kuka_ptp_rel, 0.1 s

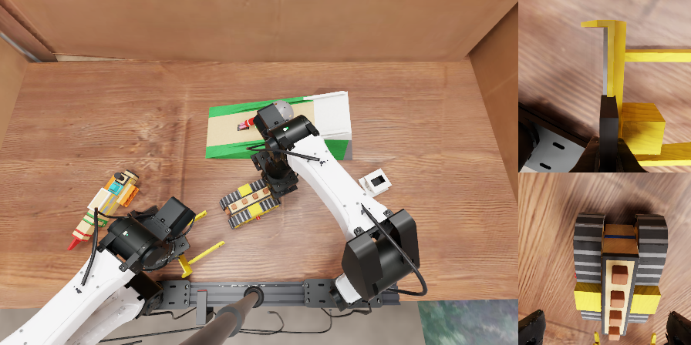R joints 29 101 84 -73 -14 91, 275 -56 136, -7 22 -97, -89 -46 -4, 71. L joints -38 57 44 -77 -4 -70, 111 182 113, 5 5 -100, 54 -84 -2, 8. Camera 53 -33 850, 33 0 -95, -1 -100 0

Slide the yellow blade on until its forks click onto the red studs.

R: PTP_REL {A1 0.07, A2 0.00, A3 0.10, A4 0.04, A5 0.28, A6 0.12}
R: GRIP(71.8)
L: GRIP(0.0)
